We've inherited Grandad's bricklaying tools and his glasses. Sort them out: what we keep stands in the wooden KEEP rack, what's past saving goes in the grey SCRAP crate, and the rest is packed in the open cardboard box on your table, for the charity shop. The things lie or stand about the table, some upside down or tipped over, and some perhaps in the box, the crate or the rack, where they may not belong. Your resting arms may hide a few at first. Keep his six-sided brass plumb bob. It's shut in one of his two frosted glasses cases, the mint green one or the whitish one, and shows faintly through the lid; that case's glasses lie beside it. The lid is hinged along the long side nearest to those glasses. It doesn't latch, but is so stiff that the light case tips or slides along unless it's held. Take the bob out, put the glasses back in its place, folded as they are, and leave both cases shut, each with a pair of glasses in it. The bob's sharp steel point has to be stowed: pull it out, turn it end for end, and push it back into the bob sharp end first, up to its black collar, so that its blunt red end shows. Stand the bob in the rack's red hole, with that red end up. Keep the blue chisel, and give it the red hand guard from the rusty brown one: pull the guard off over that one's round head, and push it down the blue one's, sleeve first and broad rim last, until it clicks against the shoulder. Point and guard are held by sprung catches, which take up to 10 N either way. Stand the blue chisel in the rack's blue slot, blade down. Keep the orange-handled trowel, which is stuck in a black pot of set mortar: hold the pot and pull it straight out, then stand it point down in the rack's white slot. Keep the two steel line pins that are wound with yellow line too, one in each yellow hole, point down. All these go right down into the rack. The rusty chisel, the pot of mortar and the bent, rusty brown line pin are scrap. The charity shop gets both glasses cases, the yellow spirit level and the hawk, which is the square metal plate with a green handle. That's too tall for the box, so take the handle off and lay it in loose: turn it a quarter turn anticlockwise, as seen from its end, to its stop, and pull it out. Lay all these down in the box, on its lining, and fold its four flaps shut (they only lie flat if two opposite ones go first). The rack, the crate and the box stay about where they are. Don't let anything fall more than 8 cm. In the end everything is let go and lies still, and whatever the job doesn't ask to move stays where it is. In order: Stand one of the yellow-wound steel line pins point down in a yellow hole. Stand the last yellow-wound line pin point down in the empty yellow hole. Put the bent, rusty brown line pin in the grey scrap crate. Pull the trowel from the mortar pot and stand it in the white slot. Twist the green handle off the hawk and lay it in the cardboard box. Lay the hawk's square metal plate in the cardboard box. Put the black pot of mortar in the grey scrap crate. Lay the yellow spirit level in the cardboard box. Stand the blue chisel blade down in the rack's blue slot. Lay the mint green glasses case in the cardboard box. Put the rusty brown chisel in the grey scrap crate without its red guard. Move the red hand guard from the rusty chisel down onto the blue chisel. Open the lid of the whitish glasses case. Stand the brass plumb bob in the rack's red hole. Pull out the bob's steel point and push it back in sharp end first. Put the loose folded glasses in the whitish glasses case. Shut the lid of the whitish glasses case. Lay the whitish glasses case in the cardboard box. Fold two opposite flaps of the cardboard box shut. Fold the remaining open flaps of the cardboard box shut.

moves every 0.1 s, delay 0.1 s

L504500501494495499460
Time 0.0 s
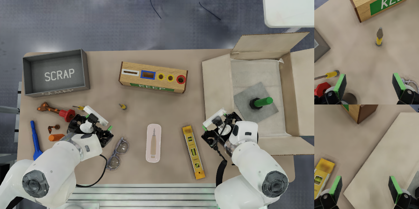C584 R554702259479584550579484560087e602593135 L446698258519586547585510448087e396593134

L508499501488489499460
L512498503487487500460
L512498504488486501460
L510500503490484502466
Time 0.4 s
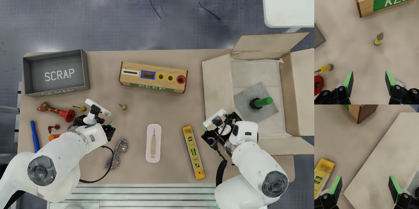C584 R554702259479584550579484560087e602593135 L449697258514592536592501461059e399593137

L511498504491484502477
L512498504493484503487
L511499504494483504500
L511499504497482505500
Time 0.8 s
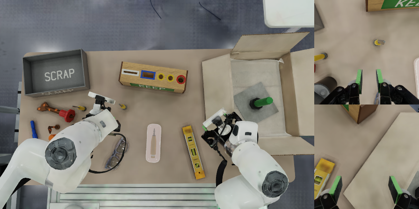C584 R554702259479584550579484560087e602593135 L454697259504596526599500485030e403593143

L512499504499482505500
L511499504502483505500
L510498504504483506500
L510498504507483506500
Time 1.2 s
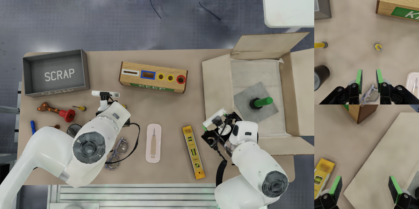C584 R554702259479584550579484560087e602593135 L459696261491596525599507511030e407593148

L510498504508484507500
L510499505510485506500
L509499505511486506500
L508500504512488506500
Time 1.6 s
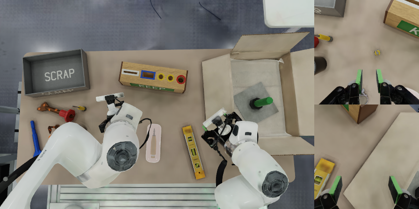C584 R554702259479584550579484560087e602593135 L463696263474590535592512538030e410594153

L508499504513488506500
L509499505515489505500
L508499505515489505500
L508500505516490504500
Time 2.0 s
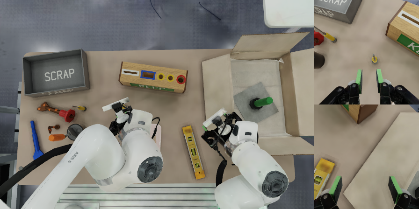C584 R554702259479584550579484560087e602593135 L466695264461579547583509555030e413595157

L508500506516491505500
L504503506511495503500
L500504506506497502500
L496504507505498501500
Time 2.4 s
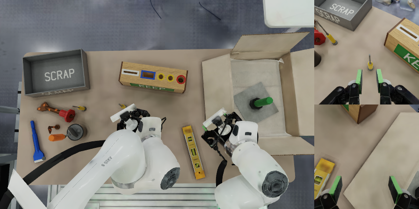C584 R554702259479584550579484560087e602593135 L468696266453569555578503563030e416597161

L498504506505498501500
L500506504505498501500
L499503504503499501500
L500501502
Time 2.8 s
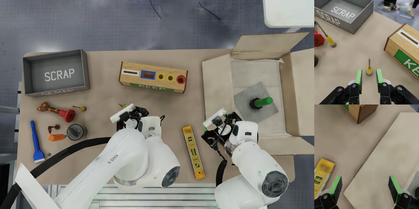C584 R554702259479584550579484560087e602593135 L467698268450564558576500565030e416598164

hold
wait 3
L496506505
L492510510
L493512510
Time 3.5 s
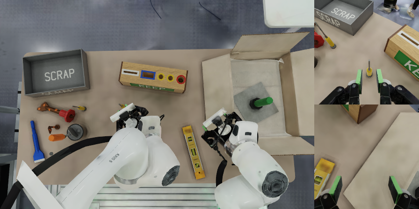C584 R554702259479584550579484560087e602593135 L466699269450564558576500565030e417598165

L496509508
L497506505
L496506505
L497505504
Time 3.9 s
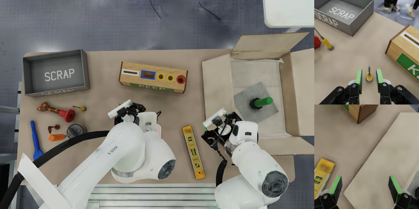C584 R554702259479584550579484560087e602593135 L463703273450564558576500565030e417599167

L498504504
L498504504
L497506505
L497506505
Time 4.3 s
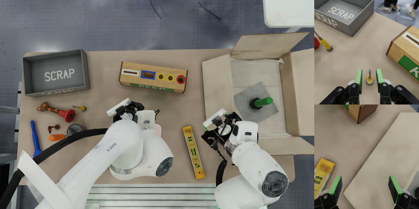C584 R554702259479584550579484560087e602593135 L462704274450564558576500565030e417600169

L499504503
L500502502500500500470
L501501501500500500470
L501501501500500500472
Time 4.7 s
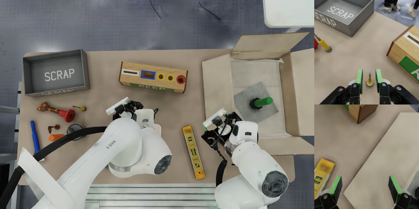C584 R554702259479584550579484560087e602593135 L462705275450564558576500565017e417600169

L500501500500500500483
L500500500500500500493
hold
hold
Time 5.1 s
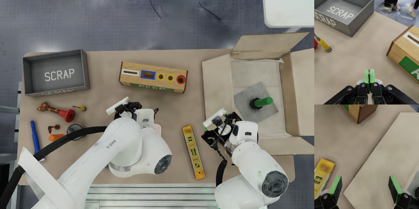C584 R554702259479584550579484560087e603593135 L462705275450564558576500565004e416600169

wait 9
R493492497495502506460 L503487499497501496496
R485485494490504512460 L506474498495502492497
R479478493488504515460 L508473496491503488496
R481480493488505515460 L510487493488504486497
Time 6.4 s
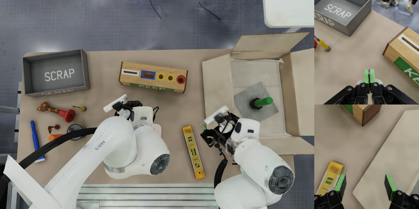C584 R550698257472586543582499557069e605593135 L464698275456571556577497564004e415598165

R483483494488505515467 L513499494487505485496
R482481494488504515476 L513495496488504485497
R482479494489504515486 L513492492488504485497
R482480493489504514495 L515493492488505485496
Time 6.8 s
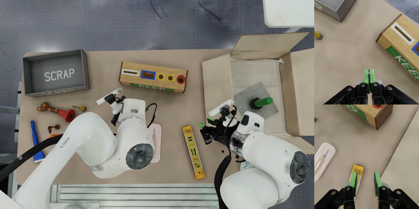C584 R542689254454584529584530546030e610594134 L470695272479588542579491560004e411596160

R481481493489504514500 L514494494488505484497
R481481494488505515500 L514495494488504484497
R481481494489505515500 L515494494488504485496
R482481494489504515500 L515493493488505485497
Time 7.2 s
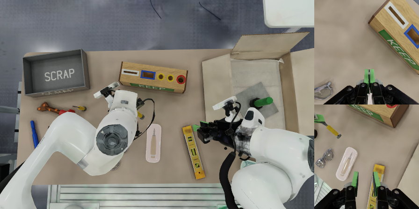C584 R534681251439577519578554532030e612594135 L476693269502596526580483558004e410595159

R481481494489505515500 L515494493488505484497
R481481494489505515500 L515494495488504484496
R479483494489505514500 L515494495488504485497
R479483494489504514500 L516493495488504485497
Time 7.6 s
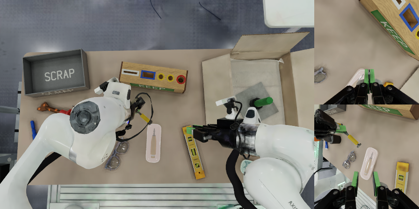C584 R526674248425565512566573516030e613594136 L483691266525597508578475557004e409596161

R474492498491504512500 L515493496488504484496
R469502501492503510500 L515494495489505484497
R478506502496502505500 L516494495489505484497
R494501503 L515493495488504485497
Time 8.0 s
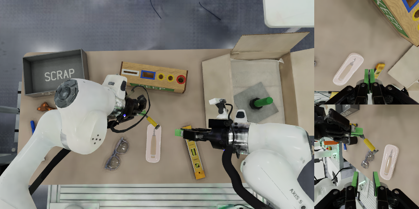C584 R515674248418556509556583504030e611594139 L489689264546588490575467557004e409598167

R503496501 L515493496488504485497
R501498498 L515493497489504484497
L515494496489504484497
L514493496489504485497
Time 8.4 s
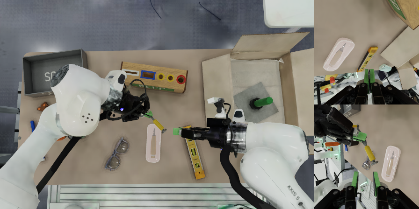C584 R516673248417555510556583504030e611594140 L495687261561575474571462559004e408600174

L513493497490503486497
L512494498491502488497
L509496498493502491497
L505497500497502495497
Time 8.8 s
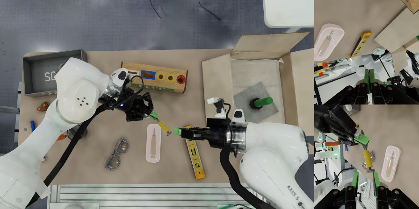C584 R516673248417555509556583504030e611594140 L500685259573556461566457562004e407604182

L504497500497501495497
L506496498496501494497
L507497499495502492497
L507497500495502493497
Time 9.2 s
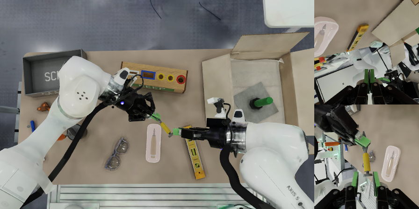C584 R516673248417555509556583504030e611594140 L503684258576547456564456563004e407607186

L505497500496501495497
L502498501
hold
hold
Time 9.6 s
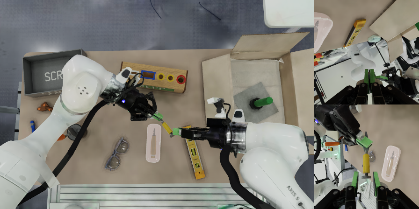C584 R516672248417555509556583504030e610594141 L504683259578543453563455564004e407609189

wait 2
R493506501
R487511502501500501500
R486512504
R489509505
R491504504
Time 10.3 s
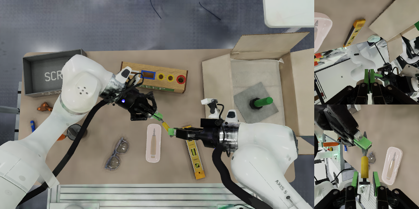C584 R512676248417555509555583504030e608594143 L504683259578542454563455564004e407609189

R492505503
R495505503
R496504503
R494503503
